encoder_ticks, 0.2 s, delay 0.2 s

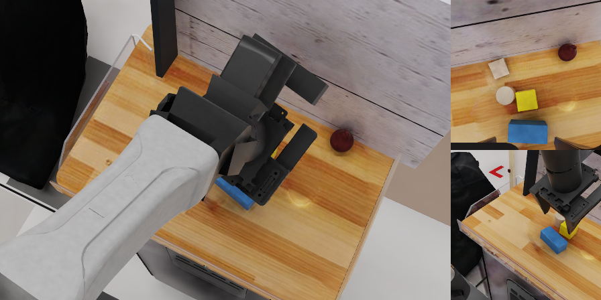R joints -7 81 51 -34 2 6, 284 -34 76, 42 -8 -90, -23 -97 -2, 74. Camera 56 -129 791, 31 16 -94, 44 -90 0
1972,2966,2624,1658,2068,2118,74

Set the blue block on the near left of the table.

1968,2981,2587,1686,2083,2128,74
